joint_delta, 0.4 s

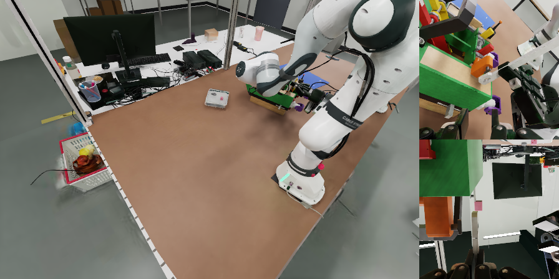R joints 61 46 27 -102 -123 81 -40, 317 154 229, 97 23 13, -23 97 0, 6. L joints -7 -7 -3 -150 -68 109 92, 338 255 218, -22 -86 -47, -73 -18 66, 30. Camera -50 1170 752, 47 -48 -74, -66 -75 7

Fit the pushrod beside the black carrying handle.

R491483502473503501509494 L500502500503500500500501
